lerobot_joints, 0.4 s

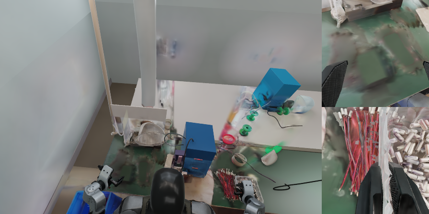R joints 22 -54 -39 11 27 33 52, 173 -418 75, 65 6 -76, 7 -100 -1, 8. L joints 22 40 71 -47 -21 71 -81, 163 269 188, 73 -36 -59, -41 -91 5, 82. Camera -101 33 1047, 66 4 -75, 9 -100 3
{"right_j1.pos": 22.3, "right_j2.pos": -54.3, "right_j3.pos": -39.0, "right_j4.pos": 11.5, "right_j5.pos": 27.4, "right_j6.pos": 33.2, "right_j7.pos": 51.8, "right_grip.pos": 9, "left_j1.pos": 22.4, "left_j2.pos": 39.9, "left_j3.pos": 71.3, "left_j4.pos": -47.4, "left_j5.pos": -20.7, "left_j6.pos": 70.6, "left_j7.pos": -80.6, "left_grip.pos": 100}

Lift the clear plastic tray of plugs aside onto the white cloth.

{"right_j1.pos": 27.4, "right_j2.pos": -50.3, "right_j3.pos": -41.5, "right_j4.pos": -0.1, "right_j5.pos": 29.5, "right_j6.pos": 37.4, "right_j7.pos": 48.4, "right_grip.pos": 0, "left_j1.pos": 22.4, "left_j2.pos": 39.9, "left_j3.pos": 71.3, "left_j4.pos": -47.4, "left_j5.pos": -20.7, "left_j6.pos": 70.6, "left_j7.pos": -80.6, "left_grip.pos": 100}
